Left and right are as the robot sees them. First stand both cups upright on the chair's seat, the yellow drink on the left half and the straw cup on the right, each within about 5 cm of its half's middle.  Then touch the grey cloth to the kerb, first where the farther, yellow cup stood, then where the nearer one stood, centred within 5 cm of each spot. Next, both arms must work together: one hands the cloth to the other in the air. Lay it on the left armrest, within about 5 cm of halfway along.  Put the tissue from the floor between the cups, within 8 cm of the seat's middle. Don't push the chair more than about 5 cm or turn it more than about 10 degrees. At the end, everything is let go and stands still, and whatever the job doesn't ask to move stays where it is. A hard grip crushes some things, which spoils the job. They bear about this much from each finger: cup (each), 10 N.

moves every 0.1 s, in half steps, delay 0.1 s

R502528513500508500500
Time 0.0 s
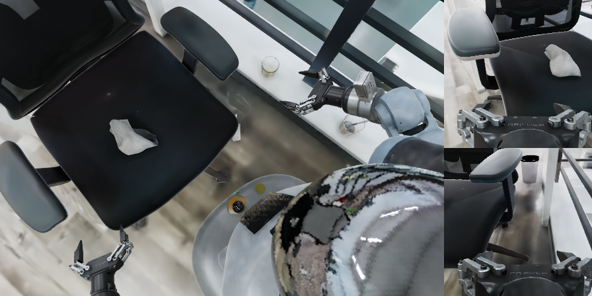C577 R543707345431558542554504584104e631666230 L421706247468558575592500538104e520670141

R506554526498516499500
R505556522497516500500e508498509
R505556522497514500500e520492517
R506566521497514497500
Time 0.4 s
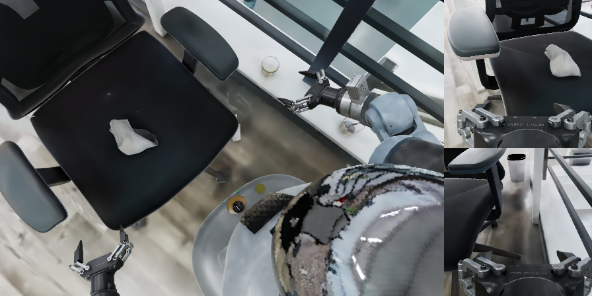C577 R545715350435559549562504578104e630668230 L421706247468558575592500538104e520670141

R505566525498516499500
R503562527499518502500e500514518
R505566531497518500500e508512528
R505568525497514497500
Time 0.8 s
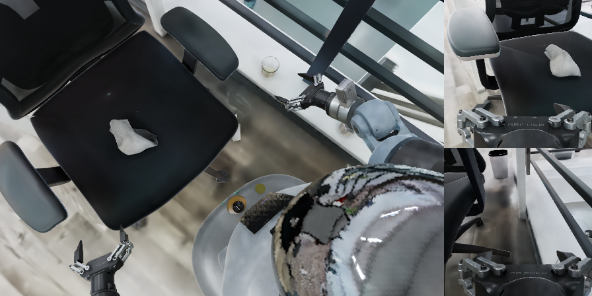C577 R546727356442560556572504570104e629670233 L421706247468558575592500538104e520670141

R502564528498516499500
R505566531498518499500e491524526
R504562530497516500500e503518534
R503564527498514499500
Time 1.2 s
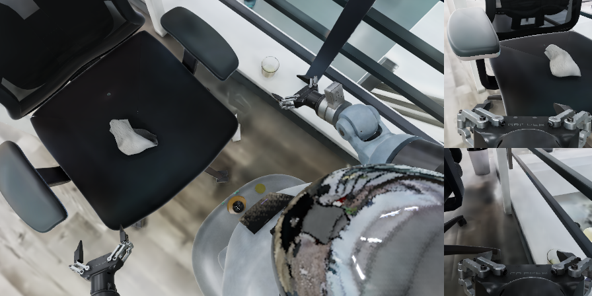C577 R548742363451561562580504560104e627676237 L421706247468558575592500538104e520670141

R502566531498516499500
R504564530498514499500e482528530
R504562532498514499500e490526539
R505568534497516497500
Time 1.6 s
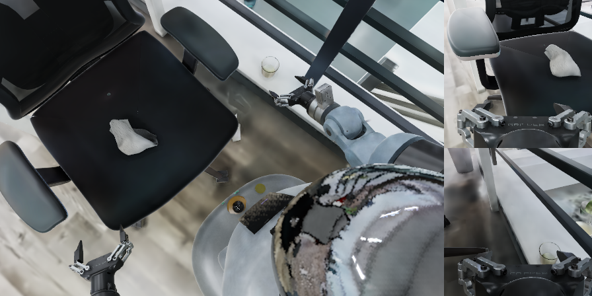C577 R549752369458561567586503552104e624681242 L421706247468558575592500538104e520670141

R502564531498516499500
R501562533498514499494e476530534
R504566535498516499494e480526541
R504562535498514499495
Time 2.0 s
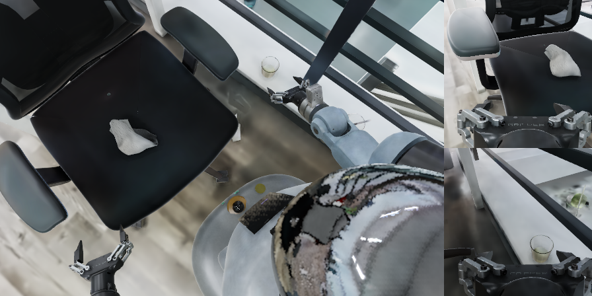C577 R550764376466562570591503541101e618687248 L421706247468558575592500538104e520670141

R502564531498514499500
R504566535498516499500
R501564533497514497500e472524545
R504560532497514497495e478520550
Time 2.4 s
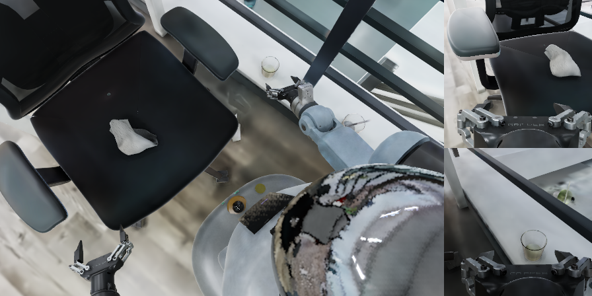C577 R551776383474563573595502531099e611693255 L421706247468558575592500538104e520670141

R504554532498512499495
R502550525498510499500
R502542520498508499500
R501524511e499504528
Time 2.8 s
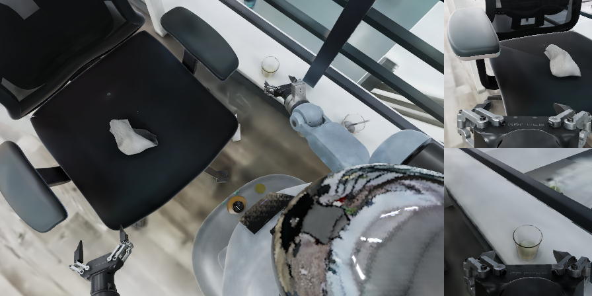C577 R552786389481564574597501524095e607696262 L421706247468558575592500538104e520670141

R499518510500504500500e505500528
R501518511500504497500
R498520511
R499516510500504500500
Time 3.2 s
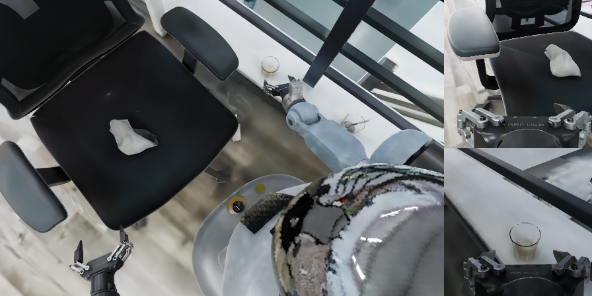C577 R552790391484564575598501520095e605697267 L421706247468558575592500538104e520670141

R499514507
R499514504e505498522
R500512506500502500500e509496526
R502510507
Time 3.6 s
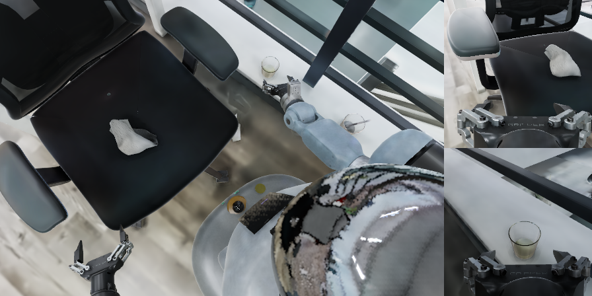C577 R552793393485564575598501518095e604698269 L421706247468558575592500538104e520670141

R498510506498502499500
R499506504
hold
R498504496
